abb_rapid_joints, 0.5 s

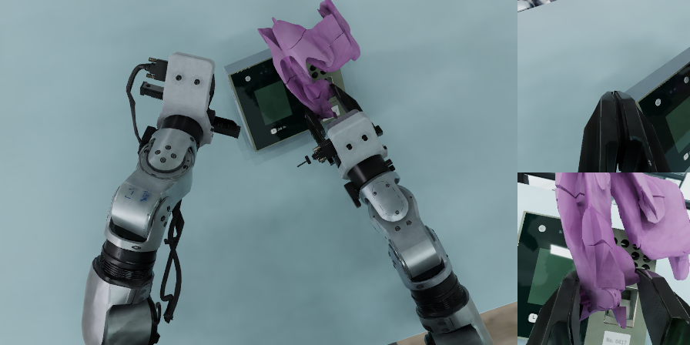R joints -21 -13 4 -21 7 34 5, 370 -124 112, 96 21 -19, 23 -96 12, 36. L joints -70 25 -25 13 -50 56 11, 436 9 141, 75 -44 -50, -51 -86 -1, 0. Camera 168 18 847, 18 -5 -98, -27 -96 0
T_ROB_R: MoveAbsJ [-20.8,-13.4,3.8,-21.3,6.8,33.6,4.8], vmax, fine, tool0;
T_ROB_R: g_MoveTo 35.7;
T_ROB_L: MoveAbsJ [-69.6,25.0,-24.9,12.7,-50.2,55.6,11.3], vmax, fine, tool0;
T_ROB_L: g_MoveTo 0.0;

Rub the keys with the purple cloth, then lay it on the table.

T_ROB_R: g_MoveTo 0.0;
T_ROB_L: MoveAbsJ [-68.0,28.9,-19.7,6.3,-53.9,59.3,14.5], vmax, fine, tool0;
